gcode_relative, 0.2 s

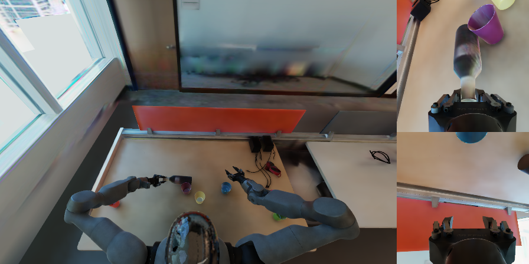R 518 -245 287, 80 37 -47, -42 91 1, 61. L 537 231 70, 44 -64 -63, -78 8 -62, 29. Camera -58 -3 1307, 67 -1 -74, 1 -100 3

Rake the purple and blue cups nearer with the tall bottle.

T1 G91 G1 X0.0 Y0.0 Z0.0 A0.0 B0.0 C0.0 S61.9
T2 G91 G1 X21.4 Y9.0 Z25.2 A4.6 B-4.4 C-1.1 S0.0
